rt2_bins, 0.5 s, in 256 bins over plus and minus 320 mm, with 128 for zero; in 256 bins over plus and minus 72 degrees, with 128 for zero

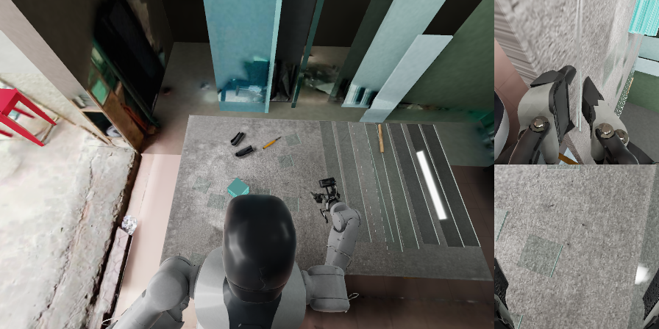R 451 -352 278, 78 21 -59, 27 -96 1, 121. L 66 289 47, 86 -17 -48, 47 -11 88, 5. Camera -6 11 1399, 46 2 -89, 5 -100 0

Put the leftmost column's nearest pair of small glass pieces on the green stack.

0 128 128 128 128 128 128 0 178 116 151 129 131 114 255
